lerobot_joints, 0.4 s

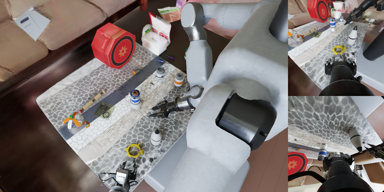R joints 5 77 -118 109 -98 -37 -70, 313 28 117, 66 38 -64, -49 87 0, 30. L joints 67 -22 26 -84 -29 -20 19, 245 278 35, 33 -63 -70, -89 -46 -1, 39. Camera 28 449 992, 36 -46 -82, -79 -62 0
{"right_j1.pos": 5.0, "right_j2.pos": 76.7, "right_j3.pos": -118.0, "right_j4.pos": 109.4, "right_j5.pos": -97.7, "right_j6.pos": -36.6, "right_j7.pos": -70.2, "right_grip.pos": 35, "left_j1.pos": 67.2, "left_j2.pos": -21.6, "left_j3.pos": 26.2, "left_j4.pos": -84.4, "left_j5.pos": -29.0, "left_j6.pos": -20.2, "left_j7.pos": 18.8, "left_grip.pos": 45}

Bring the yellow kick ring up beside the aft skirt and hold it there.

{"right_j1.pos": 5.0, "right_j2.pos": 76.7, "right_j3.pos": -118.0, "right_j4.pos": 109.4, "right_j5.pos": -97.7, "right_j6.pos": -36.6, "right_j7.pos": -70.2, "right_grip.pos": 34, "left_j1.pos": 66.0, "left_j2.pos": -24.4, "left_j3.pos": 26.4, "left_j4.pos": -82.7, "left_j5.pos": -27.8, "left_j6.pos": -18.9, "left_j7.pos": 19.3, "left_grip.pos": 43}
